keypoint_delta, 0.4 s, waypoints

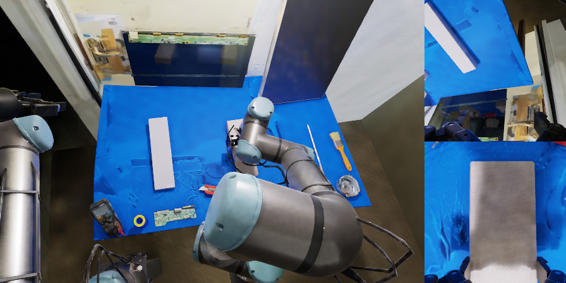R 208 957 379, 0 100 0, -98 0 -18, 81. L -387 648 370, 39 76 53, -90 19 38, 87. Camera 983, 8 92 38, 100 -9 0

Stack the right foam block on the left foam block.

R500496499456501491544501508 L500500500496501502504499498
